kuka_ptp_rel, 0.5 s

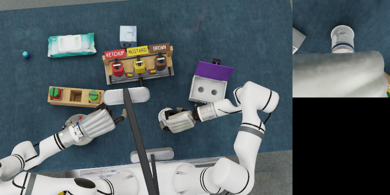R joints 62 -79 -23 -79 49 -71 133, 255 -94 99, 30 17 -94, -51 86 0, 75, tips -22 82 134, -31 150 145, -32 81 87, -42 81 67, -56 83 54. L joints -29 -46 -5 -114 133 74 33, 258 128 309, 41 -39 -83, 2 -90 43, 85, tips -1 77 137, 10 154 145, 18 80 84, 35 78 77, 50 82 63. Camera 63 27 1569, 18 -2 -98, -11 -99 0

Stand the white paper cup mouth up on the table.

R: PTP_REL {A1 -0.62, A2 -3.52, A3 0.23, A4 4.61, A5 0.27, A6 -0.34, A7 1.14}
R: GRIP(37.7)
R: SET_thumb({thumb_x 1.3, thumb_y 5.2, thumb_z -4.5})
R: SET_index({index_x -1.4, index_y -8.6, index_z 0.4})
L: PTP_REL {A1 1.15, A2 -13.74, A3 1.94, A4 7.96, A5 -5.48, A6 3.05, A7 -10.12}
L: GRIP(93.6)
L: SET_thumb({thumb_x 0.1, thumb_y -0.9, thumb_z 0.6})
L: SET_index({index_x -0.2, index_y 1.0, index_z -0.2})
